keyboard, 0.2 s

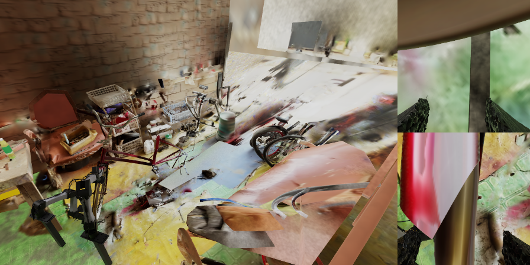R -969 1474 1379, -29 79 55, 96 25 15, 71. L -1173 2023 1309, 51 84 17, 26 3 -96, 49. Camera 1269, 0 55 83, 100 0 0

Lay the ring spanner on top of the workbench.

R> d12 r47 s25 k3 q1 l1 x1 L> a1 x1
